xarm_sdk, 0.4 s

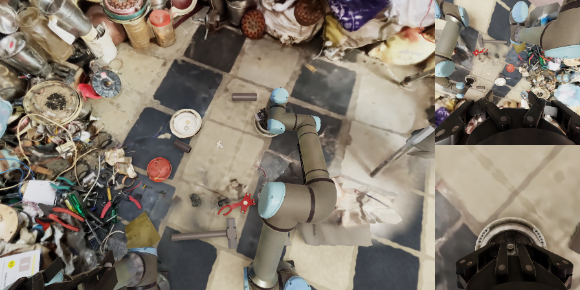R 786 -333 34, 0 0 -100, 95 32 0, 17. L 258 225 724, 47 2 -88, -3 100 1, 87. Camera 320 -19 1151, 31 -3 -95, -7 -100 0
right.set_servo_cartesian([785.9, -333.0, 34.1, 180.0, -0.1, 108.5])
right.set_gripper_position(164)
left.set_servo_cartesian([257.7, 225.3, 724.5, 179.4, 28.2, -178.8])
left.set_gripper_position(844)

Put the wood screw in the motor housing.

right.set_servo_cartesian([785.7, -333.0, 36.6, 179.9, -0.1, 108.5])
right.set_gripper_position(242)
